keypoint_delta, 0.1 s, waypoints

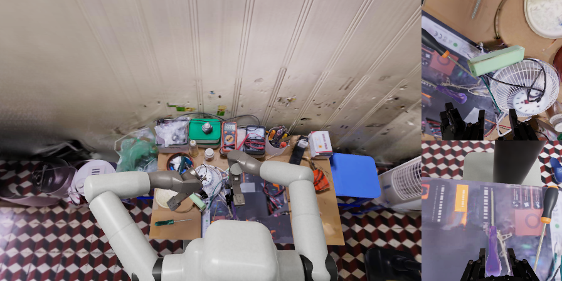R 110 1280 242, 3 82 -57, -100 0 -5, 32. L -45 1189 290, 16 98 8, -58 3 81, 36. Camera 1361, -1 90 43, 100 1 0

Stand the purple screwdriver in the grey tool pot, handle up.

R500506499504500500495500499 L499500499500500506505500498
